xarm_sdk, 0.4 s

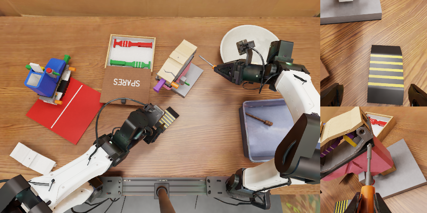R 394 -187 181, 38 81 -45, 56 -59 -59, 14. L 235 32 86, 54 -50 -67, -67 -74 1, 61. Camera 55 23 816, 30 -1 -95, 0 -100 1
right.set_servo_cartesian([394.3, -187.0, 181.2, -127.8, -42.2, 2.5])
right.set_gripper_position(120)
left.set_servo_cartesian([235.2, 32.3, 85.7, 179.2, -47.7, -41.6])
left.set_gripper_position(532)

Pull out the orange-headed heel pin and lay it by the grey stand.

right.set_servo_cartesian([376.7, -188.9, 142.8, -141.1, -41.4, -4.6])
right.set_gripper_position(0)
left.set_servo_cartesian([252.2, 43.4, 144.0, 179.2, -54.1, -39.6])
left.set_gripper_position(366)
